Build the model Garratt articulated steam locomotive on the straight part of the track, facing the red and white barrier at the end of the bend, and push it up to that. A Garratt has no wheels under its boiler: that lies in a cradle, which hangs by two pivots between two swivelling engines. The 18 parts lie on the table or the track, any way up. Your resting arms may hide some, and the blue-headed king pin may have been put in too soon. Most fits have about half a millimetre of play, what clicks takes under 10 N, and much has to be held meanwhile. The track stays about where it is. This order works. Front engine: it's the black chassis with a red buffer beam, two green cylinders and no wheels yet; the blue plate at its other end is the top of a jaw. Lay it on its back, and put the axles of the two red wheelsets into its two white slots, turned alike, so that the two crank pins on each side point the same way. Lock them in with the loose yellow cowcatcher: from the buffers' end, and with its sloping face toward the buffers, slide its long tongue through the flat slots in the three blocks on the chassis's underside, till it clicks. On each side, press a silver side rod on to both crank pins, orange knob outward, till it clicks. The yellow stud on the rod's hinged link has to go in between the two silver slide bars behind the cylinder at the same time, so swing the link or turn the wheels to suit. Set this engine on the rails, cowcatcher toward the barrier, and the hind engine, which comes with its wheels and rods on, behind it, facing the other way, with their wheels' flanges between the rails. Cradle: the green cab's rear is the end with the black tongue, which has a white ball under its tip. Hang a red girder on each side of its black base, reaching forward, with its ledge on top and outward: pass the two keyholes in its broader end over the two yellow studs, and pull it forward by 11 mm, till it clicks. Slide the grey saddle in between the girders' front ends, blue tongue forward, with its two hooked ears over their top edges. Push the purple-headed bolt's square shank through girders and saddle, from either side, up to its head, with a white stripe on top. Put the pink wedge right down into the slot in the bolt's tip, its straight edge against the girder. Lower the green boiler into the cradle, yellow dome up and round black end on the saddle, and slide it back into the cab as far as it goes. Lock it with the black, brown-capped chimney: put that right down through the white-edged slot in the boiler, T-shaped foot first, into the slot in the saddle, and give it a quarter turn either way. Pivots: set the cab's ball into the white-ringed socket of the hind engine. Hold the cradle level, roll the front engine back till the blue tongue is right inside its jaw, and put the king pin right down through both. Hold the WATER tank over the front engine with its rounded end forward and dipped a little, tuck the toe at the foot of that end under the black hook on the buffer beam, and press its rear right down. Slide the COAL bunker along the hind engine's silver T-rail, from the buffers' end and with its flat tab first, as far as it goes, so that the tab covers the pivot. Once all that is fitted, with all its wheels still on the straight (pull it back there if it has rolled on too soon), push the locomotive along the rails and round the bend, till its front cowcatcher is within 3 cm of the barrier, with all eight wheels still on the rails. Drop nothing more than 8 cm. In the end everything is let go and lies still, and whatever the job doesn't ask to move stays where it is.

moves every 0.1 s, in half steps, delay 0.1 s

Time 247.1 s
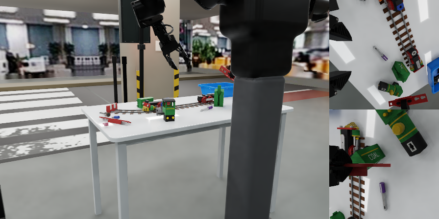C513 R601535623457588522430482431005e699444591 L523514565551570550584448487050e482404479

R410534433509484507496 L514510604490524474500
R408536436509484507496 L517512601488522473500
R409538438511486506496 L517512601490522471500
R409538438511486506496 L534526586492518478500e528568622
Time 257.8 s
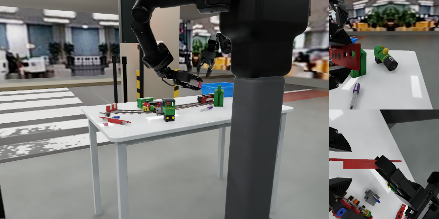C513 R556531612467571438406477525046e637457610 L552542590581532549473595483034e479454514

R503504502
R503504502
R503504502
R503504502
R503504502
R503504502
hold
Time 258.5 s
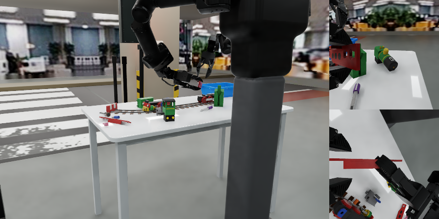C513 R556531612466571438406478526046e637457609 L552542590581532549473595483034e479454514

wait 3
R494518485502500501492
R487532474502500501492
R490528471498500499494
R489522476
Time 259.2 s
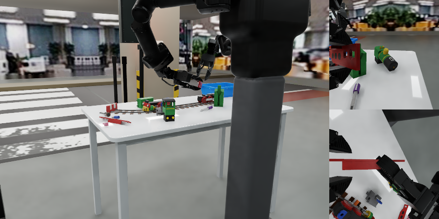C513 R555535610466571439406477526040e637458609 L552542590581532549473595483034e479454514

R488520477
R490520477
R494512485
R494508488
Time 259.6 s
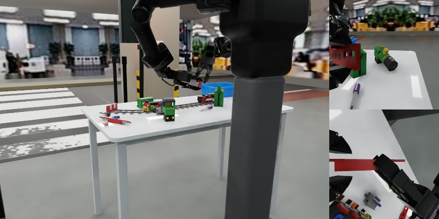C513 R553539607466571439406478527039e636459609 L552542590581532549473595483034e479454514

R493508489
R493510487
R493512487
R494510488
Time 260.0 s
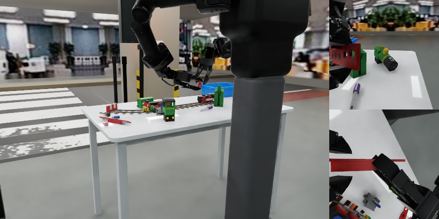C513 R552541605466571439406478527039e635460608 L552542590581532549473595483034e479454514

R494508488
R495504491
R498502493
R498502496
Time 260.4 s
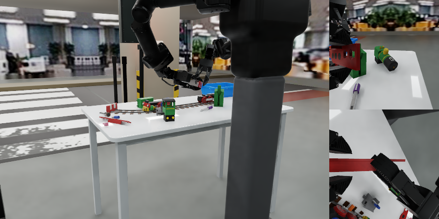C513 R551542604466571439406478527039e635461608 L552542590581532549473595483034e479454514

R498502496
R498500496
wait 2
R498500499500500503461
R498500499500500503461
R501500498500500500471
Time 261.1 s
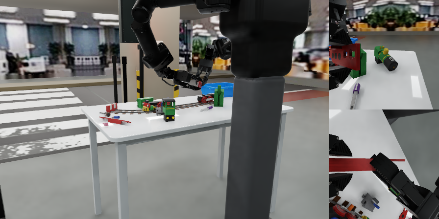C513 R551542604465571439406477526026e635461608 L552542590581532549473595483034e479454514

R501500498500500500480
R500500500500500500480
R500500500500500500480
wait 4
L500500500500500500514
L500500500500500500514
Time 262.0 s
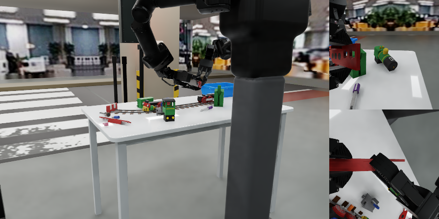C513 R551542603465571439406477526022e635461608 L552542590581532548473595483034e479454514

L500500500500500500512
L500500500500500500507
hold
hold
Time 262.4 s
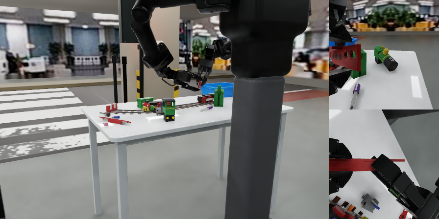C513 R551542603466571439406477526022e635461608 L552542590581532549473595483046e479454514

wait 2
L482494488
L468488479
L466490478
L477492481
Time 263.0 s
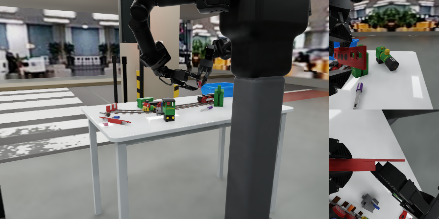C513 R551542603466571439406477526022e635461608 L548540588581532549473595483047e477453512

L480494484
L483494486
L487496487
L490496490
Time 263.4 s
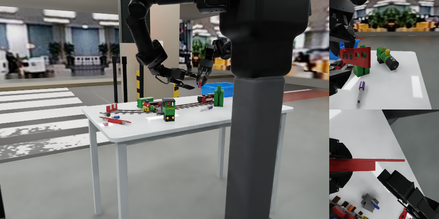C513 R551542603466571439406477526022e635461608 L543539586581532549473595483047e476451509

L490498490
L489498488
L489498488
L493500492
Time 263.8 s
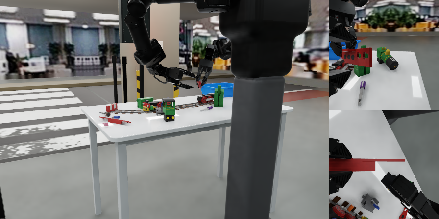C513 R551542603466571439406477526022e635461608 L541538584581532549473595483047e475450507

L498500496
L501502496
L501502496
L501502496
L501502496
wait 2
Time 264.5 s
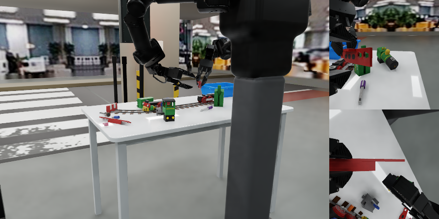C513 R551542603466571439406477526022e635461608 L541538584581532549473595483047e475449506

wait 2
L482484501486490504524
L465468502475480508524
L458454507474478510529
L461456504473478509518
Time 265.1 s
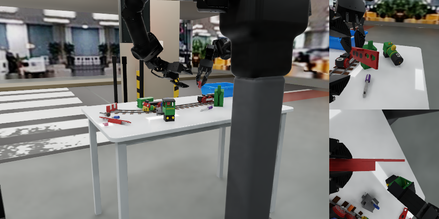C513 R551542603466571439406477526022e635461608 L536534584575542552471590468066e473445501

L461462504474478510511
L460470502474476510500
R485504503501514493490 L459478503476474511500
R471508507503530487490 L458484505476474511500
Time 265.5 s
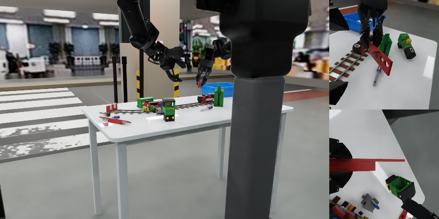C513 R550543604465572440407478529022e635460608 L527528584561558553472579446081e471437491

R467506507503534484490 L458490502474472510500
R469506503503534484490 L456494501475472508500
R463512501502540481490 L460496489475476503500
R462516500502544481490 L462496480474478497500
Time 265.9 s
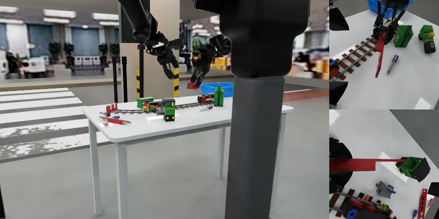C513 R543544606458577452416487553022e637453610 L518527584547572551481565426081e471434484

R464520484503538484490 L462498467476482488500
R470522473501530486490 L464500458475486483500
R471534453500528490490 L457506448472486478500
R469544439499528494490 L457504442472486475500
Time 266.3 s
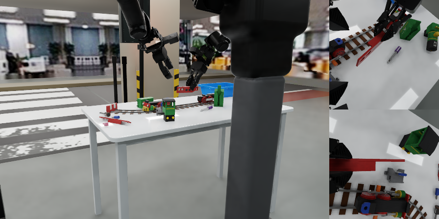C513 R534550604454583468436494577022e633451610 L510527574550576540498548412081e471434479

R471560415498530493490 L455524444472486478500
R467572404496534492490 L458540446472488480500
R464572394496534492490 L461572443469490481500
R466572398498536493490 L461594443467488481500
